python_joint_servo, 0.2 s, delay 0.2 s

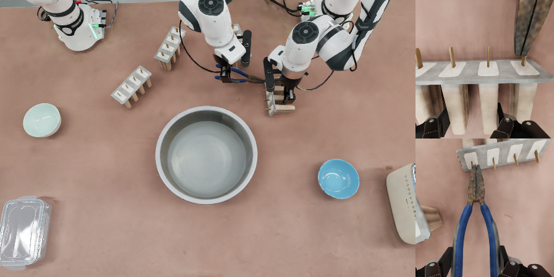R joints 104 38 -39 -108 43 141 -44, 248 96 89, 2 18 -98, 99 -11 0, 65. L joints 0 9 -32 -158 29 162 31, 312 312 30, 2 5 -100, -100 -2 -2, 61. Camera 830 29 1042, -32 -2 -95, 2 100 -3
right.servo_j([1.813, 0.657, -0.685, -1.884, 0.759, 2.465, -0.763])
right.gripper.move(0.065)
left.servo_j([0.009, 0.156, -0.566, -2.750, 0.500, 2.829, 0.535])
left.gripper.move(0.061)

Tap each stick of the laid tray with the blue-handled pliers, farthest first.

right.servo_j([1.669, 0.496, -0.746, -1.951, 0.716, 2.202, -1.038])
right.gripper.move(0.054)
left.servo_j([0.008, 0.157, -0.564, -2.748, 0.499, 2.827, 0.537])
left.gripper.move(0.073)
